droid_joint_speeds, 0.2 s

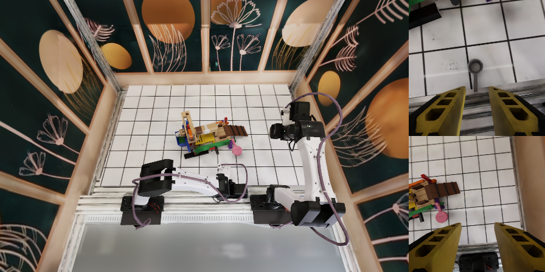R joints -3 62 70 -69 0 1, 247 -325 236, 48 -5 -87, -10 -100 0, 52. L joints -89 114 76 -46 -30 -79, 89 -71 44, 50 -8 -86, -15 -99 1, 34. Camera -182 3 951, 51 1 -86, -1 -100 -1

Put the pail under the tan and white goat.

[0.00, 0.00, 0.00, 0.00, 0.00, 0.00, 0.44, 0.06, 0.06, -0.11, 0.18, 0.00, 0.03, 0.64]
